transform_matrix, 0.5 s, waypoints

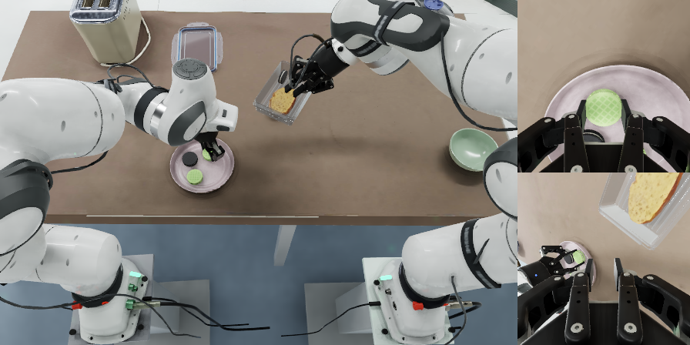R 448 -82 167, -5 62 -78, -3 -78 -62, 28. L 341 147 19, 0 0 -100, -79 -61 0, 43. Camera -167 9 911, 45 0 -89, 1 -100 1
right matrix: 0.999 -0.028 -0.046 0.448 0.007 -0.785 0.620 -0.082 -0.054 -0.619 -0.784 0.167; gripper: 0.028
left matrix: 0.613 -0.790 0.000 0.341 -0.790 -0.613 0.002 0.147 -0.002 -0.002 -1.000 0.019; gripper: 0.043

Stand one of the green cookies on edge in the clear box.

right matrix: 0.997 0.052 -0.055 0.414 0.075 -0.709 0.701 -0.091 -0.003 -0.703 -0.711 0.181
left matrix: 0.532 -0.846 0.045 0.347 -0.837 -0.533 -0.126 0.129 0.131 0.030 -0.991 0.080
